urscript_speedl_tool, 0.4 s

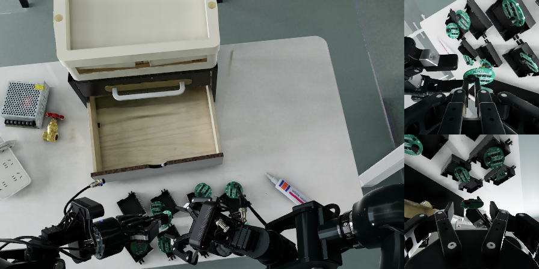R -61 919 101, -68 68 26, -36 -1 -93, 61. L -91 919 108, 75 56 34, -66 68 33, 11. Camera 1048, 0 95 32, 100 0 0

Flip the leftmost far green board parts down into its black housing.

speedl(in_tool([0.001, 0.001, 0.041, 0.00, -0.01, 0.02]), a=5) # right
rq_move(74) # right
speedl(in_tool([0.000, 0.000, 0.000, 0.00, 0.00, 0.00]), a=5) # left
rq_move(255) # left
